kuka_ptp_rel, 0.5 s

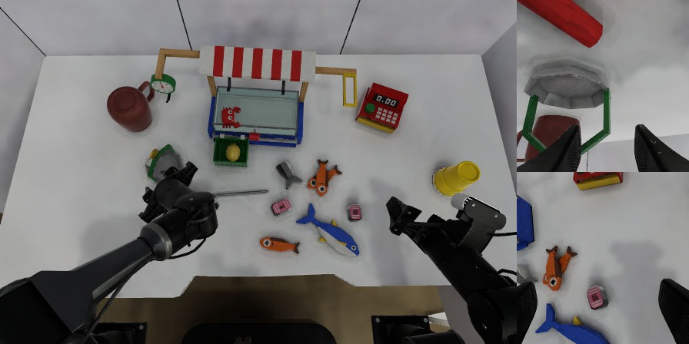R joints 6 45 -33 -1 37 33, 238 -283 168, 70 8 -71, -27 -89 -37, 90. L joints -44 102 -59 54 66 56, 329 212 70, 46 54 -71, -77 64 -1, 38. Camera 127 2 757, 31 -1 -95, -2 -100 0

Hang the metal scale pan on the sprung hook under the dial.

R: GRIP(89.0)
L: PTP_REL {A1 3.47, A2 1.97, A3 1.62, A4 2.95, A5 -4.22, A6 -1.58}
L: GRIP(37.6)
